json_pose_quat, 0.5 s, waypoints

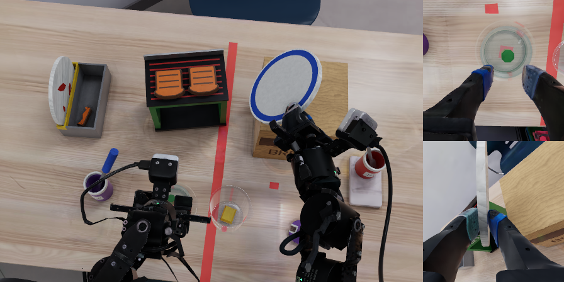R 353 -103 261, 91 22 -34, -9 -70 -71, 7. L 219 90 86, 42 0 -91, -1 -100 0, 29. Camera 54 -10 899, 34 4 -94, 12 -99 0
{"right": {"position": [0.353, -0.103, 0.261], "rotation": [0.300, -0.780, 0.249, -0.490], "gripper": 0.007}, "left": {"position": [0.219, 0.090, 0.086], "rotation": [0.000, 0.977, -0.005, 0.213], "gripper": 0.029}}

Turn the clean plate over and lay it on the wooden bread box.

{"right": {"position": [0.343, -0.130, 0.214], "rotation": [0.434, -0.594, 0.447, -0.509], "gripper": 0.000}, "left": {"gripper": 0.030}}
